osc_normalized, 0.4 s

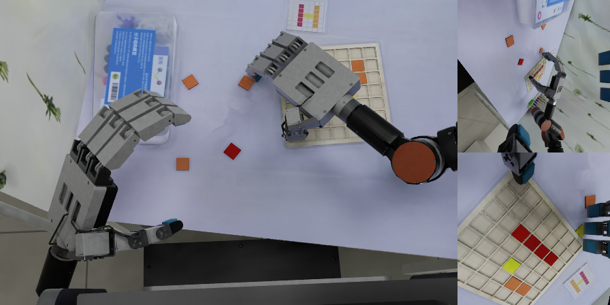R 427 -99 32, -1 -18 -98, -99 -13 3, 111, tips -102 -43 147, -146 -178 140, -114 -190 139, -85 -207 136. L 241 126 185, 16 -77 -62, 97 0 26, 141, tips -105 37 147, -155 202 129, -125 219 128, -94 233 128. Camera 85 36 907, 28 -1 -96, -4 -100 0

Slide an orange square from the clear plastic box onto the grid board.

[0.096, 0.087, 0.058, -0.026, -0.033, -0.055, 0.58, 0.011, -0.147, -0.074, 0.339, 0.481, -0.064, 0.293, 0.451, -0.084, 0.275, 0.460, -0.093, 0.000, 0.000, 0.000, 0.000, 0.000, 0.000, -0.96, 0.000, 0.000, 0.000, 0.000, 0.000, 0.000, 0.000, 0.000, 0.000, 0.000, 0.000, 0.000]
